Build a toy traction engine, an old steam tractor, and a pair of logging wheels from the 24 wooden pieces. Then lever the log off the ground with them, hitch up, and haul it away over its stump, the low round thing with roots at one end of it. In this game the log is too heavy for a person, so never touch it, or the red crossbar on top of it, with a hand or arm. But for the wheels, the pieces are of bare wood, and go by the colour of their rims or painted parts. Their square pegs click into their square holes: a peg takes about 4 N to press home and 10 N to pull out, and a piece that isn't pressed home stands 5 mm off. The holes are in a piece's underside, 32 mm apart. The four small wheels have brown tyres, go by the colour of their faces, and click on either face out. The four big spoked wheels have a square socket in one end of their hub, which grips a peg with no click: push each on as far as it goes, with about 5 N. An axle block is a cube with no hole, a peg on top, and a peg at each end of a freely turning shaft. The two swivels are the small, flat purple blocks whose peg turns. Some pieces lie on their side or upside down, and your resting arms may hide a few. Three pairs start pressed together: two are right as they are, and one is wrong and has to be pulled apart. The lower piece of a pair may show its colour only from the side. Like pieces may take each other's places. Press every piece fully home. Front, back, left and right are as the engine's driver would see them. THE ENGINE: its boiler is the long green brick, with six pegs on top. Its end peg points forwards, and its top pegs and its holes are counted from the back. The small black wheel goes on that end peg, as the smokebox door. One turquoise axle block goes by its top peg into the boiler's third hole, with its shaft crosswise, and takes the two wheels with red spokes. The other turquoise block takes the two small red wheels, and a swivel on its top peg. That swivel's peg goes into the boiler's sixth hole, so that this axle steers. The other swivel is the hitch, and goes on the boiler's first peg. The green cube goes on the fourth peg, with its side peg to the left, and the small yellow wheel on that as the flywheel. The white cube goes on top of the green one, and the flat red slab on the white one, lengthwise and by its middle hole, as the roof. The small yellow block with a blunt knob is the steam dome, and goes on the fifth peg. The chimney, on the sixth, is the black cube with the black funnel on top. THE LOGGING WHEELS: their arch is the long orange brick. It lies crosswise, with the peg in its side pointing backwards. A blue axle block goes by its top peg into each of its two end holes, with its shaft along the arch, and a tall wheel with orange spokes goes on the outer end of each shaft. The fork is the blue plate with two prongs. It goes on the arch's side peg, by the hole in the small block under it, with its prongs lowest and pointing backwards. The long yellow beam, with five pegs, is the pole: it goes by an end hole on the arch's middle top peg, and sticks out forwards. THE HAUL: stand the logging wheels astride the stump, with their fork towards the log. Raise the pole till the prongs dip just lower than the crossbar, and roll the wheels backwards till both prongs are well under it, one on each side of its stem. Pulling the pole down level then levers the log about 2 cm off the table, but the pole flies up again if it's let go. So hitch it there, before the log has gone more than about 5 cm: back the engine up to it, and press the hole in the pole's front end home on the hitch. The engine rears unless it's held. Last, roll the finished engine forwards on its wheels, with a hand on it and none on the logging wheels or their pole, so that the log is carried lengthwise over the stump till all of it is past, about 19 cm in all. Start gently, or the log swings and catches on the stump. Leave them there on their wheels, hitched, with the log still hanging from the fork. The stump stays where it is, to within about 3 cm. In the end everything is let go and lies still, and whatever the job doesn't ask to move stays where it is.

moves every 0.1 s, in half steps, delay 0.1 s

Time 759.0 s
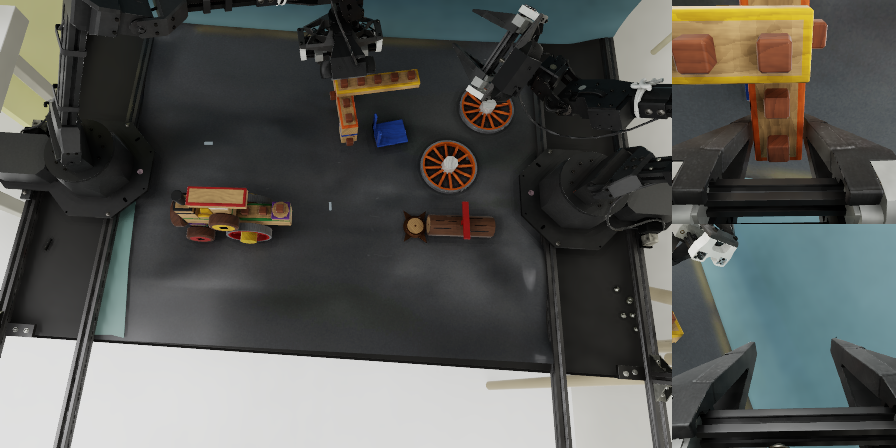C574 R555652386426514566537427557054 L505685391496600499401496488031

L515532485
L513532485
L511524487
L507522486
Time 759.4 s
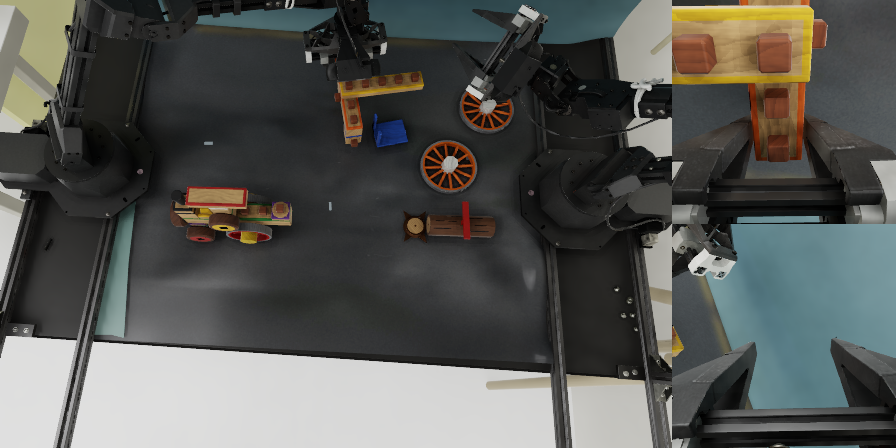C574 R555652386426514566537427557054 L506688391496600499401496488031

L507516486
L507516486
L505518486
L507516486
L504514490
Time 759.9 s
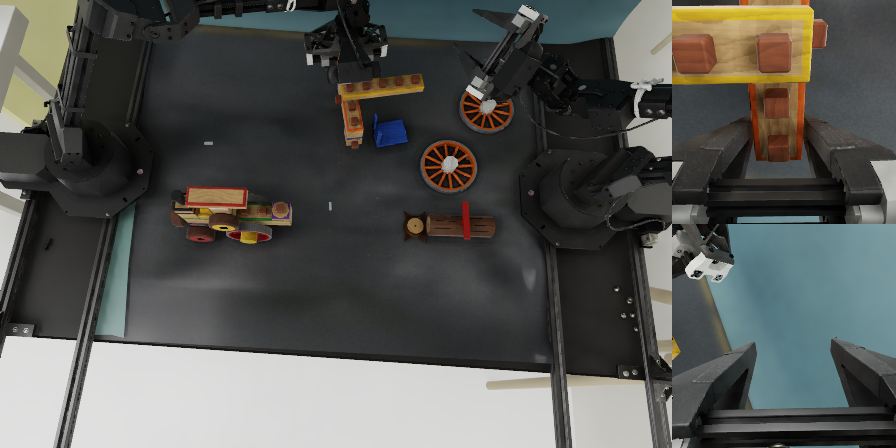C574 R555652386426514566537427557054 L506689390495600499401495488031

L504506494
hold
hold
hold
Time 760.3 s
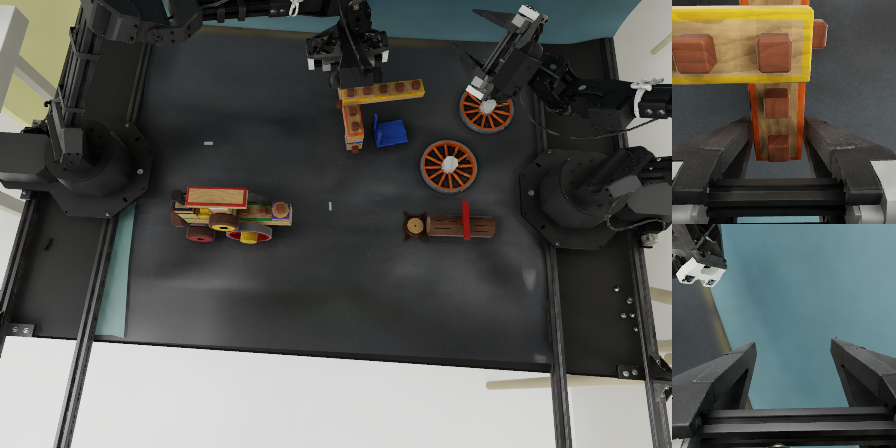C574 R555652386426514566537427557054 L507690389495600499401495489031

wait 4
L500502500
hold
L502504500
L500506500
L500506500
L500504498
L500506500
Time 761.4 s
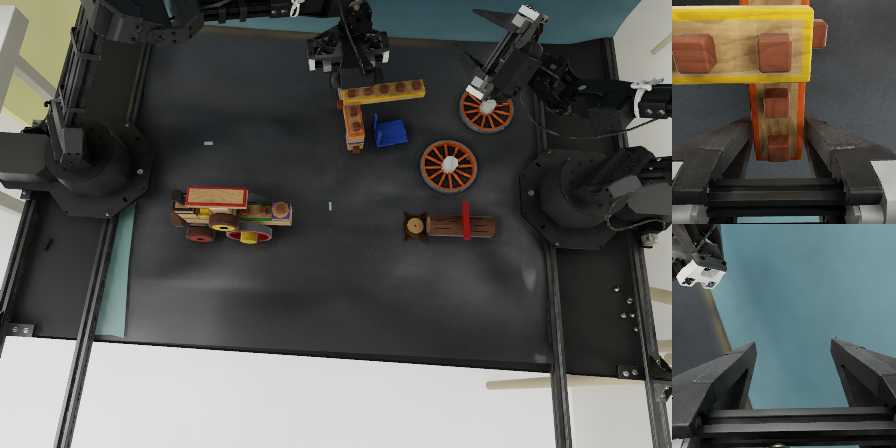C574 R555652386426514566537427557054 L507691389495600498401495489031

L498506498
L498506498
L498508498
L498512498
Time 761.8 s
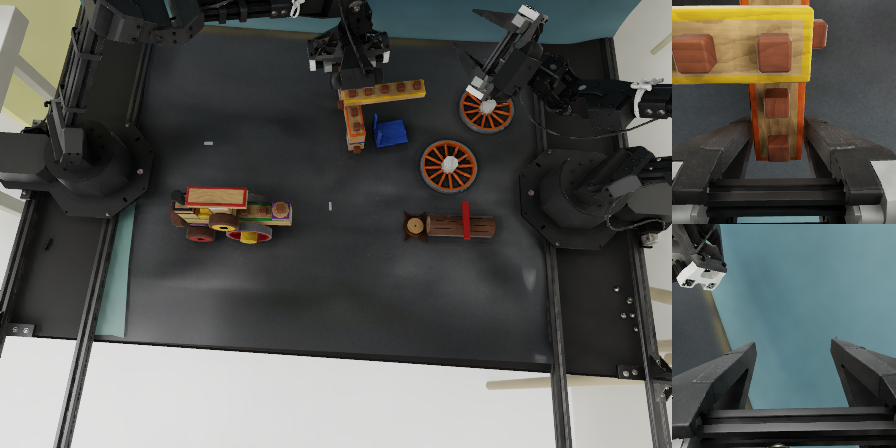C574 R555652386426514566537427557054 L508691390496600499401496488031

L496512500
L496510500
L496510498
L496510498
L496510498
L496510498
L496510498
L496510498
L496510498
L496510498
L496510498
L496510498
L496510498
L496510498
L498486498500502500490
L502464500500502496490
L500474498500500498490
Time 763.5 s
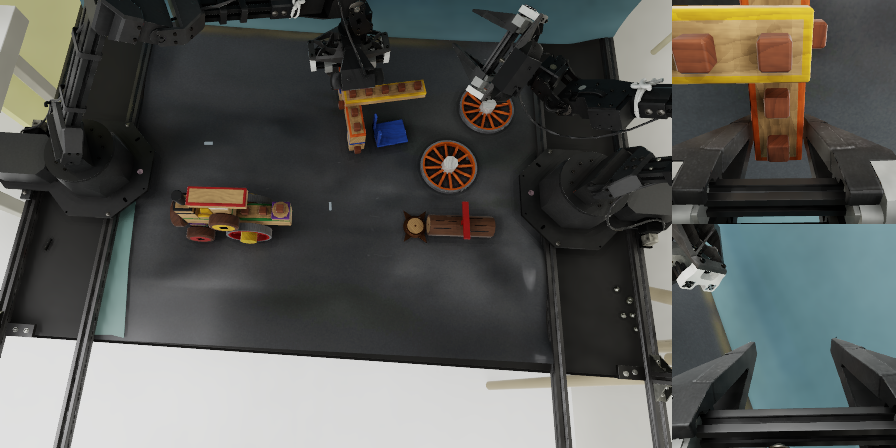C574 R555652386426514566537427557054 L508692389496600498401495488031

L498488500500500500490
L472478495
L444468492
L429464489
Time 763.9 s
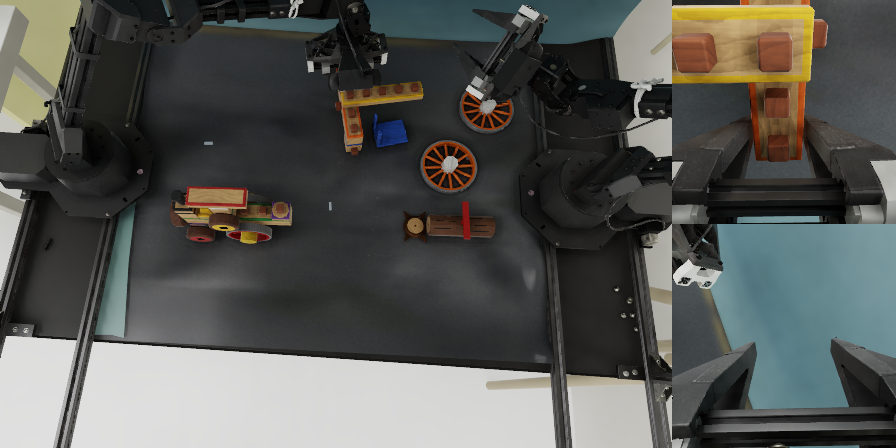C574 R555652386426514566537427557054 L504691388494600498401494489031

L430464495
L454472502
L474478507
L488484509
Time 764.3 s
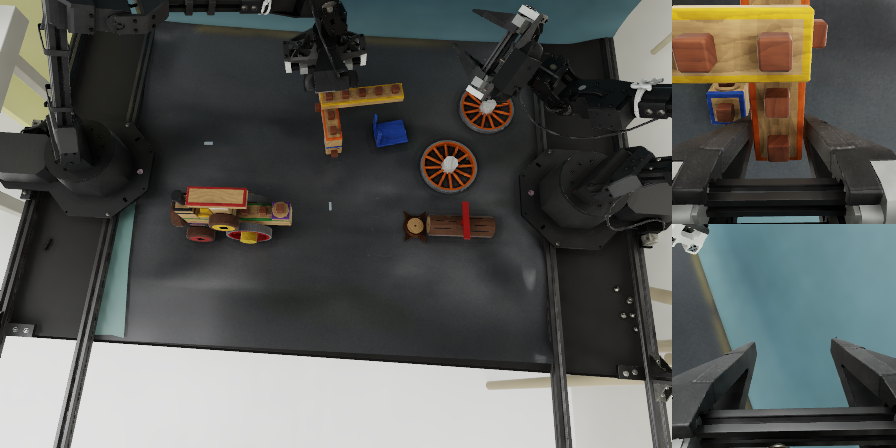C574 R555652386426514566537427557054 L496688386494600498401494489031

L492484508
L494484508
L494482510
L494488508
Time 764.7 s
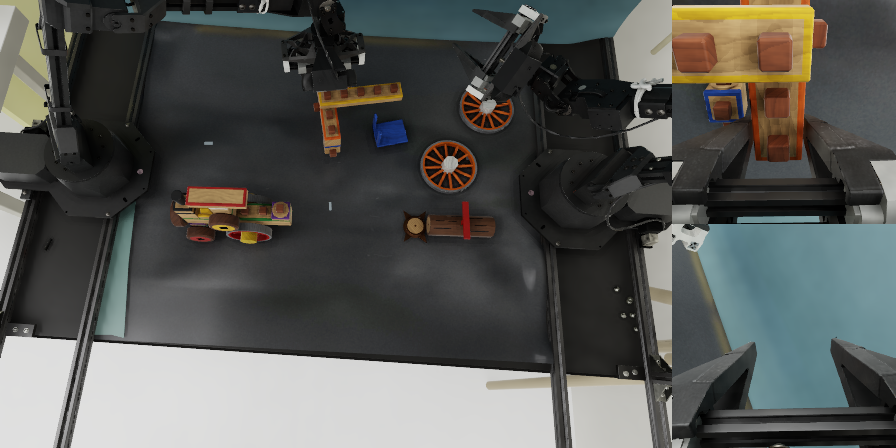C574 R555652386426514566537427557054 L496687386495600498401495489031

L494492504
hold
hold
hold
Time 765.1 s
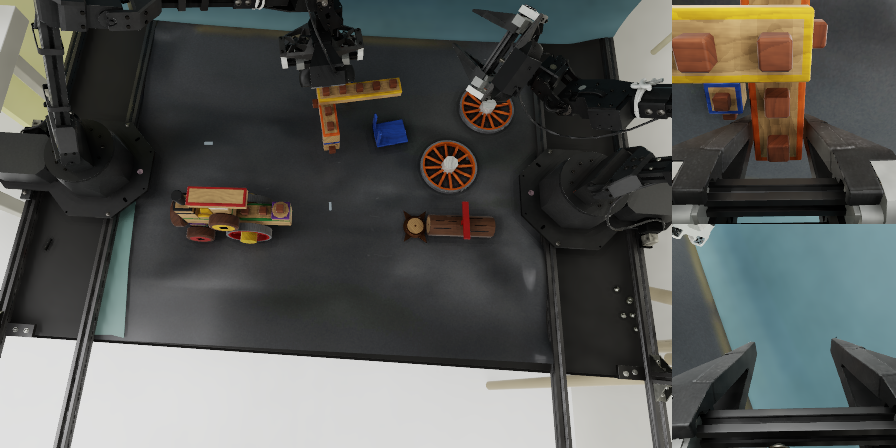C574 R555652386426514566537427557054 L495686387496600498401496489031

hold
L524500507
L549500514
L565506515
L565510513498502502490
L546520502
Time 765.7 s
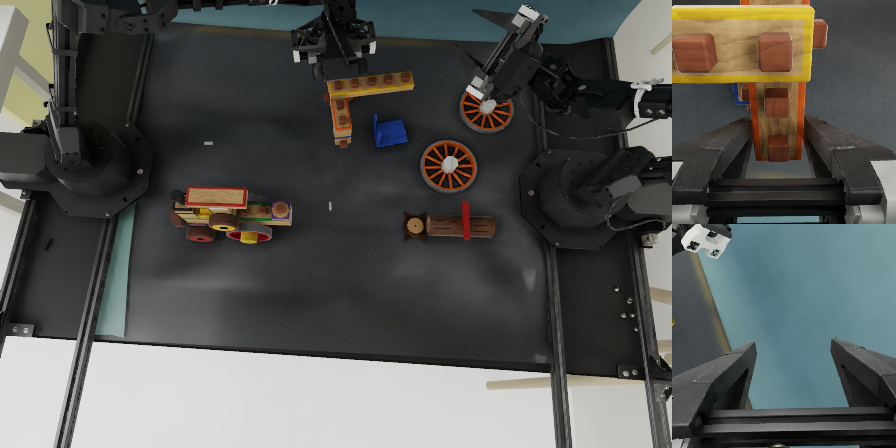C574 R555652386426514566537427557054 L503685390496600498401496489031

L530530491
L517532487
L513530485
L511522487
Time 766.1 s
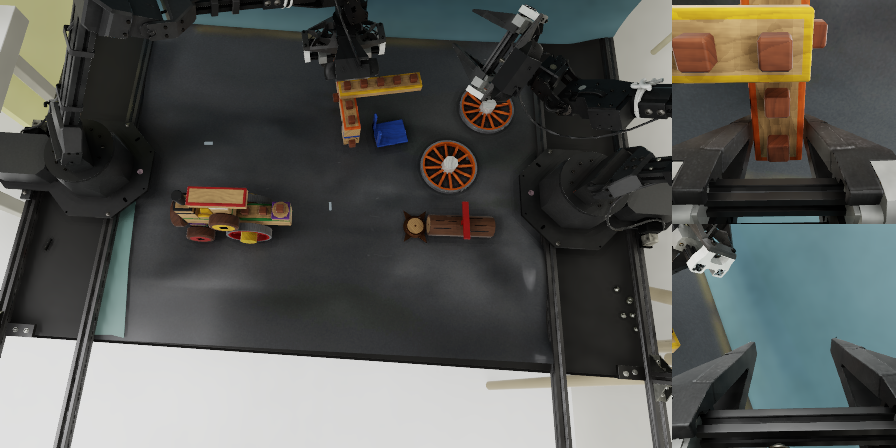C574 R555652386426514566537427557054 L506688391496600498401496489031

L509520486
L506518490
L505516488
L506516490
L505516488
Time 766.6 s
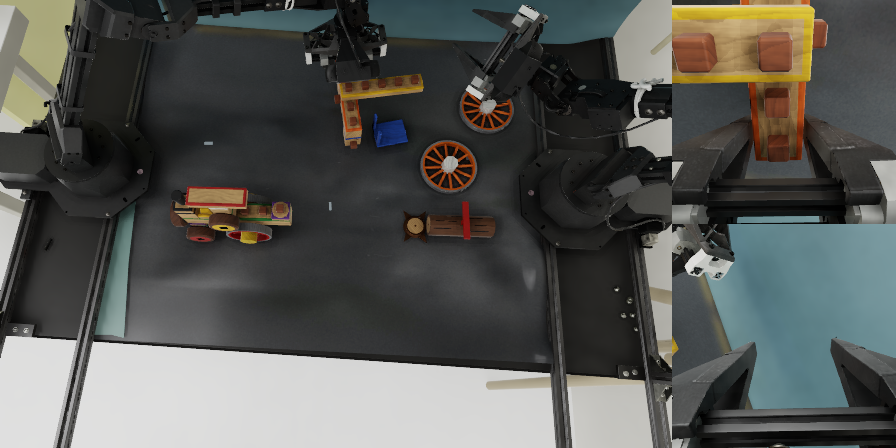C574 R555652386426514566537427557054 L506689390496600498401496489031

L506512490
L504506494
hold
hold
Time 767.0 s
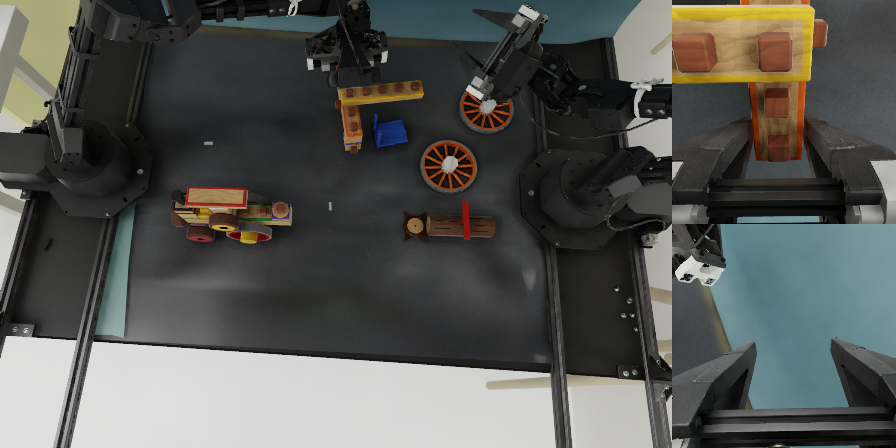C574 R555652386426514566537427557054 L507690389495600498401495490031

L502498502
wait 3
L500502502
L502504498
L502504500
L502504500
hold
